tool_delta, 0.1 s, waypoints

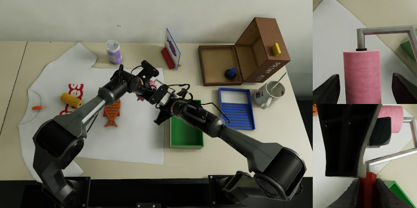R 50 727 309, -30 83 47, 65 -18 74, 20. L -14 745 380, 30 90 32, 73 -1 -68, 63. Camera 874, 3 92 39, 100 -3 0

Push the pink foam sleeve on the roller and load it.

R498504500499499502486 L497500498500498500501
